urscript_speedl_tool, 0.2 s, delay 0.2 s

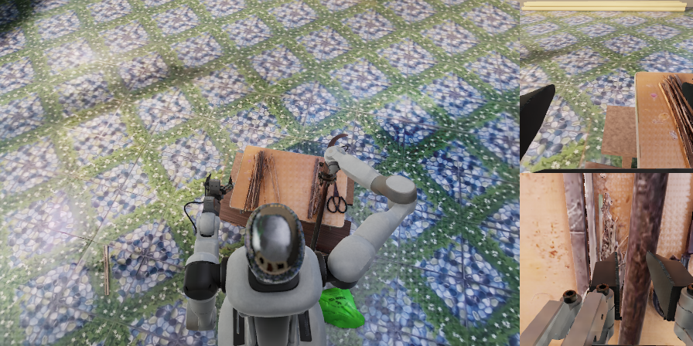R 309 1413 710, -1 100 0, 98 1 -21, 25. L -218 1270 705, 10 25 96, 99 1 -11, 98. Camera 1479, -2 87 49, 100 2 0

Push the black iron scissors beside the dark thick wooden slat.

speedl(in_tool([-0.074, 0.103, 0.004, -0.03, 0.04, -0.19]), a=5) # right
rq_move(151) # right
speedl(in_tool([0.000, 0.000, 0.000, 0.00, 0.00, 0.00]), a=5) # left
rq_move(0) # left
